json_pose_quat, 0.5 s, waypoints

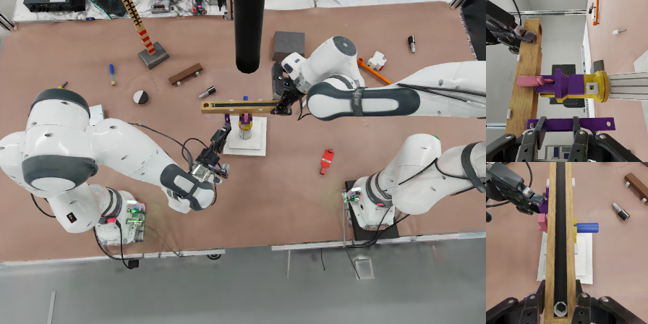R 295 -127 278, 2 41 -91, 100 -3 0, 34. L 250 51 210, 85 -53 2, 2 -1 -100, 34. Camera -177 11 1164, 29 -1 -96, -6 -100 0
{"right": {"position": [0.295, -0.127, 0.278], "rotation": [0.145, -0.701, -0.682, -0.152], "gripper": 0.034}, "left": {"position": [0.250, 0.051, 0.210], "rotation": [0.346, -0.338, 0.613, -0.625], "gripper": 0.034}}

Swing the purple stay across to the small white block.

{"right": {"rotation": [0.145, -0.700, -0.682, -0.153], "gripper": 0.000}, "left": {"position": [0.246, 0.045, 0.213], "rotation": [0.284, -0.391, 0.565, -0.668], "gripper": 0.000}}
